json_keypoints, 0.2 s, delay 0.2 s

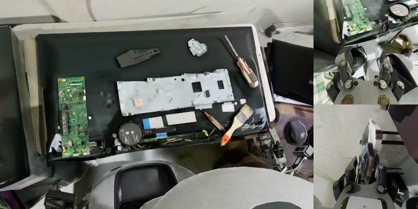R 190 -378 23, 100 6 -1, 0 -6 -100, 51. L 116 269 55, 81 -28 -52, -33 -94 -1, 78. Camera 177 179 911, 16 -20 -97, -14 -97 18
{"right": {"points": [70.1, -384.6, 23.9, 190.1, -375.8, 58.6, 189.8, -380.1, -12.7]}, "left": {"points": [18.7, 301.8, 117.8, 99.8, 222.5, 55.1, 131.7, 314.7, 55.7]}}

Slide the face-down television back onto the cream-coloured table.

{"right": {"points": [67.6, -383.0, 23.2, 186.9, -371.6, 72.9, 187.8, -378.4, -25.5]}, "left": {"points": [18.8, 301.8, 117.7, 99.7, 222.2, 55.2, 131.9, 315.0, 55.7]}}
